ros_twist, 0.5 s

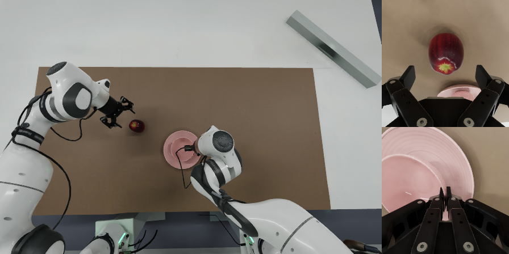R 473 -36 51, -2 24 -97, 7 -97 -24, 6. L 609 284 108, -28 -32 -91, 76 -65 0, 88. Camera 444 -6 887, 16 -2 -99, 0 -100 2

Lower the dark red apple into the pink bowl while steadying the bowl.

right_twist: {linear: {x: 0.000, y: 0.000, z: 0.000}, angular: {x: 0.00, y: 0.00, z: 0.00}}
right_gripper: {position: 0.000}
left_twist: {linear: {x: -0.018, y: -0.023, z: -0.065}, angular: {x: 0.00, y: 0.00, z: 0.00}}
left_gripper: {position: 0.088}
